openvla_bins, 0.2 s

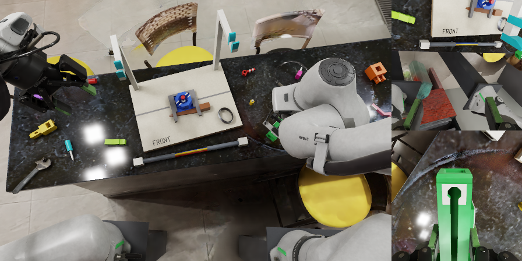R 288 -33 872, 3 25 97, -72 -66 19, 33. L -265 -68 636, 50 38 78, 81 -52 -26, 71. Camera 917, -1 -32 -95

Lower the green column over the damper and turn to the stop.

112 122 115 127 123 146 0 139 121 121 138 141 139 186
